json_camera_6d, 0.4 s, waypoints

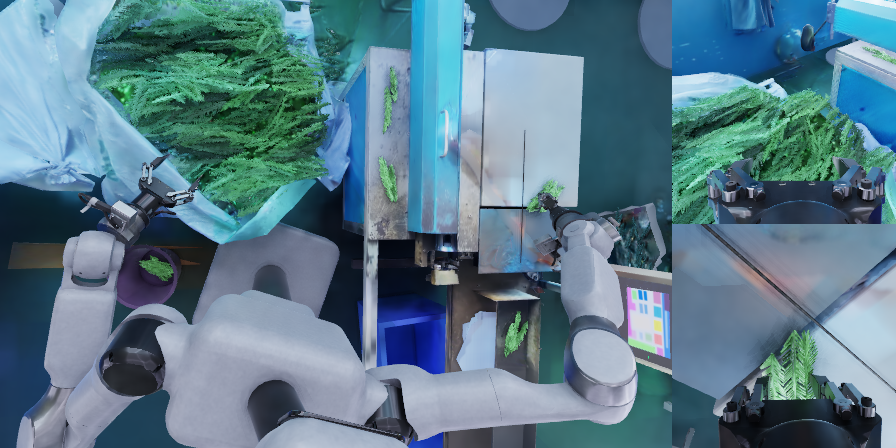R 629 -74 1078, 20 -40 90, -68 -71 -16, 43. L -377 -144 890, 34 -70 63, 80 57 20, 88. Camera 1717, 18 5 -98
{"right": {"position": [0.629, -0.074, 1.078], "rotation": [-0.704, 0.576, 0.415, -0.680, -0.714, -0.163], "gripper": 0.043}, "left": {"position": [-0.377, -0.144, 0.890], "rotation": [0.500, -0.436, -0.748, 0.797, 0.570, 0.200], "gripper": 0.088}}

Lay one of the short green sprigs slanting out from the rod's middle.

{"right": {"position": [0.630, -0.075, 1.078], "rotation": [-0.708, 0.573, 0.413, -0.676, -0.719, -0.161], "gripper": 0.002}, "left": {"position": [-0.377, -0.144, 0.890], "rotation": [0.500, -0.436, -0.748, 0.797, 0.570, 0.200], "gripper": 0.088}}
